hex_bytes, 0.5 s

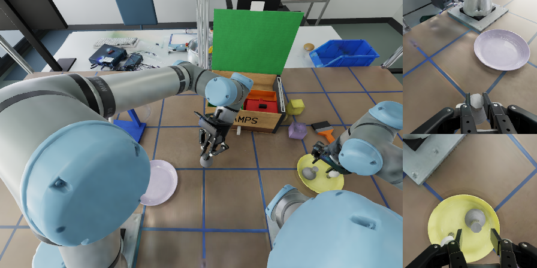R 446 643 274, 0 100 0, -70 0 71, 50. L -1 623 314, -40 79 -47, -71 6 71, 23. Camera 750, -2 83 55, 100 2 0

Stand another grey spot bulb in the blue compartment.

8008008008008008006DA7FD7F47ED8A47767FDFFD
